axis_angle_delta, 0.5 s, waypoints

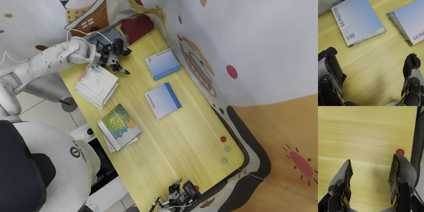R 336 -323 164, 66 13 -74, 13 -99 -6, 61. L 432 296 116, 71 -53 -47, -57 -82 6, 97. Camera 348 -95 1086, 9 13 -99, 84 -54 0

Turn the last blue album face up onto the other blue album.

right rotation: -0.40 -0.67 0.63 0.1; gripper: 6.0
left position: 2.0 0.4 -0.2; rotation: 0.71 -0.53 -0.47 50.3; gripper: 9.8
